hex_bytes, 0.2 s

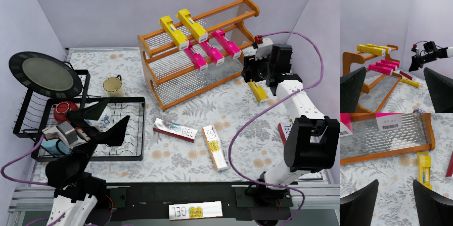R 304 766 639, -26 53 81, 95 1 30, 56. L -166 579 351, 50 -58 64, 72 -13 -68, 91. Camera 941, -2 86 50, 100 2 0

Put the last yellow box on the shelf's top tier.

70F8DA8287E07EA80562B800800800800800800000
